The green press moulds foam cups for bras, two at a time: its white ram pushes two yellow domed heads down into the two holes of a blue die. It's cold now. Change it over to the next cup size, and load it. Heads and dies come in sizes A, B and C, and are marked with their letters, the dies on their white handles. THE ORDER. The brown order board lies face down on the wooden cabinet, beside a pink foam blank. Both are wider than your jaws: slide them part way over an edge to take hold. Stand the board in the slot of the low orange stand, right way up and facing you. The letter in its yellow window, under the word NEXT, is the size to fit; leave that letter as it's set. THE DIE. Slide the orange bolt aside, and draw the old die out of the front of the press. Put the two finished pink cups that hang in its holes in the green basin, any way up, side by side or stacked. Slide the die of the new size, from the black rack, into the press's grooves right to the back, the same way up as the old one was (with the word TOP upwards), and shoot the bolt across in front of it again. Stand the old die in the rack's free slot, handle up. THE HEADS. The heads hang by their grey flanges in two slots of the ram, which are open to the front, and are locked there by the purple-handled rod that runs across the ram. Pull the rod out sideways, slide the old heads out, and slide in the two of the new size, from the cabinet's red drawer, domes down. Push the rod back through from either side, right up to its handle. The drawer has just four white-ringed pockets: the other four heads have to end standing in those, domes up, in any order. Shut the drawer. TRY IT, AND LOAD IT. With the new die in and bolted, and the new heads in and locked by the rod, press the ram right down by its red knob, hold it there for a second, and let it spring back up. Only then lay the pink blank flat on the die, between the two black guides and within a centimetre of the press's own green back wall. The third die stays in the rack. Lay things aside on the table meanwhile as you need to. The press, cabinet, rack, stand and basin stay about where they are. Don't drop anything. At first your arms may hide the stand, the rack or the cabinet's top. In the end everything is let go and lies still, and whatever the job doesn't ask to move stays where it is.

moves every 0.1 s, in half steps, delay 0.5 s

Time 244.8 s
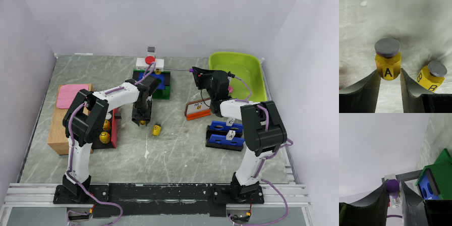C559 R540693422482522596499597477016 L479732372502599513600499494030

L517404472497512504500
L533410457497520504500
L547438440494528506505
L551464431492530507505
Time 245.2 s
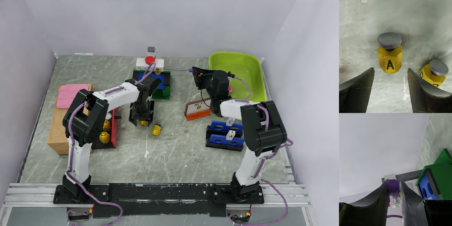C559 R540693422482522596499597477016 L479731372501599511600500494052

L543478437492528507500
L532498450493522508500
L522508461493518508500
L517518468493514508500
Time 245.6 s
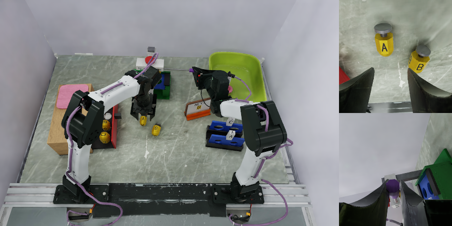C559 R540693422482522596499597477016 L483719372502599513599499489053

L506524474493510508500
L500528479493506508500
L497528483495506507500
L497532486495504507500
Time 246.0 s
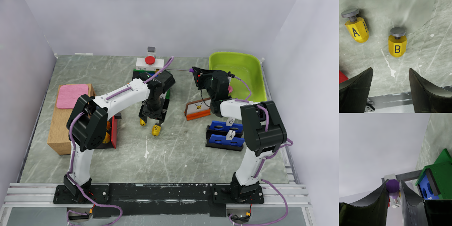C559 R540693422482522596499597477016 L493715365505599513597499475057

L497538486495504507500
L496538484495504507500
L493538483495504507500
L490538483493502508500
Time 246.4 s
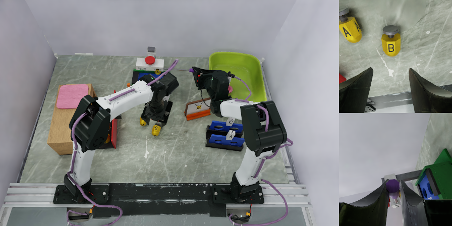C559 R540693422482522596499597477016 L495716364504599512596499471057

L489534481493502508500
L489532481493502508500
L489530481493502508500
L489528481493502508500
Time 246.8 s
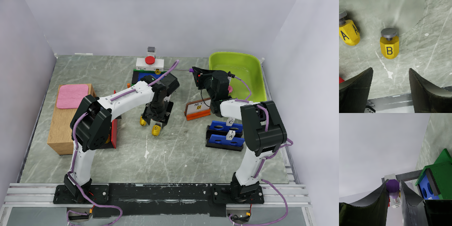C559 R540693422482522596499597477016 L495718364505599513595499470057

L489528481493502508500
L489528481493502508500
L489528481493502508500
L489528481493502508500
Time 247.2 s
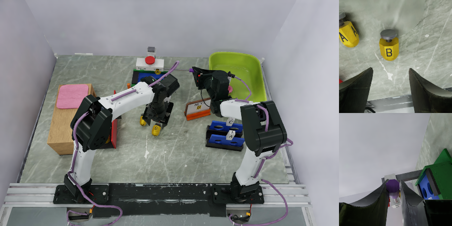C559 R540693422482522596499597477016 L496719364505599513595499470057

L488528479493502508500
L490524483493502508500
L491516489496502505500
L495506496
L495504496
L495504496
L495504496
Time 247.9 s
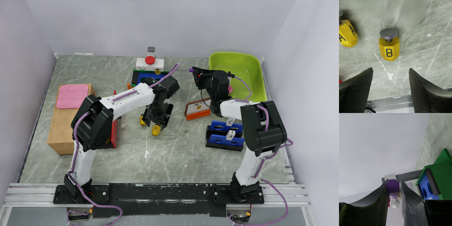C559 R540693422482522596499597477016 L495721363503599511595500470057

L495504496
L494504494
L495502496
L496500497
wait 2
L499504498
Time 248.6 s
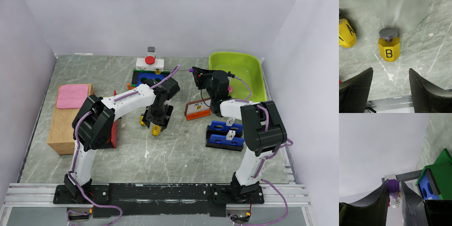C559 R540693422482522596499597477016 L495722362502599510595501469057

L498508497500498500500
L497520495
L497530495500494500500
L501536497502494499500
L504534500502494499500
L506532503503494498500
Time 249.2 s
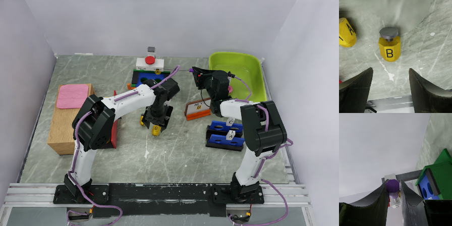C559 R540693422482522596499597477016 L494722362502600510595501469057

L506522503503494498500
L506522503502494499500
L506520503502494499500
L505522502502494499500
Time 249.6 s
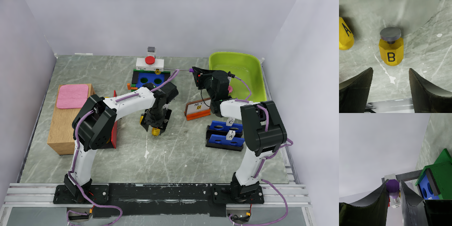C559 R540693422482522596499597477016 L493727361501600508595502469057

L504524500
L504522500
L505520502
L503514501
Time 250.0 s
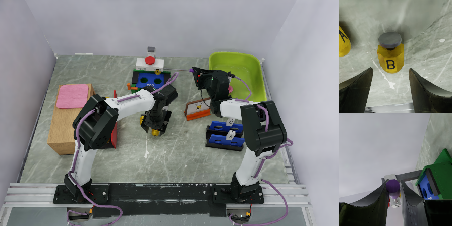C559 R540693422482522596499597477016 L493730361502600509595501469057

L502510499
L502506499
L503506501
L502504499
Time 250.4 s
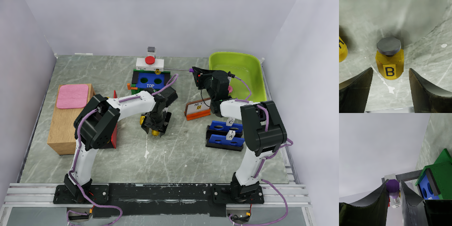C559 R540693422482522596499597477016 L493733361502600509595501470057

L502504499
L502504499
L502504499
L502504499
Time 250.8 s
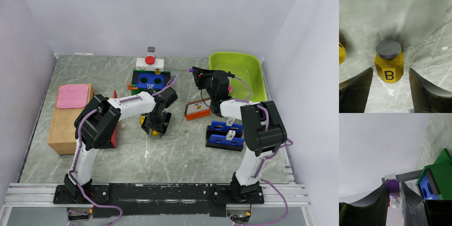C559 R540693422482522596499597477016 L493734361502600510595501470057

L502504499
L502504499
hold
hold
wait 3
